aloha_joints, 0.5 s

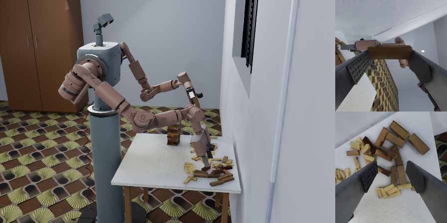R joints -37 79 48 -58 39 76 45, 617 -203 99, 31 17 -94, -27 -93 -26, 56. L joints -118 -93 115 -85 -82 57 -7, 533 -15 355, 17 -99 -3, -35 -9 93, 69. Camera 562 -1776 946, -10 93 -34, 99 10 0
[-2.062, -1.625, 2.010, -1.482, -1.434, 0.989, -0.114, 0.84, -0.651, 1.378, 0.839, -1.005, 0.677, 1.324, 0.787, 0.68]

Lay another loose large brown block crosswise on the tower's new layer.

[-2.062, -1.625, 2.010, -1.482, -1.434, 0.989, -0.114, 0.74, -0.657, 1.352, 0.654, -0.981, 0.547, 1.188, 0.622, 0.68]
